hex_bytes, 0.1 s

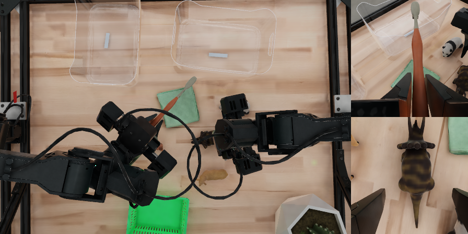R 125 799 -20, -33 94 -7, -22 0 97, 67. L -52 678 15, 51 64 57, 74 0 -67, 13. Camera 870, -1 100 4, 100 1 0

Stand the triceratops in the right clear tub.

7F37FB88180080080026E800800800800800800FFF
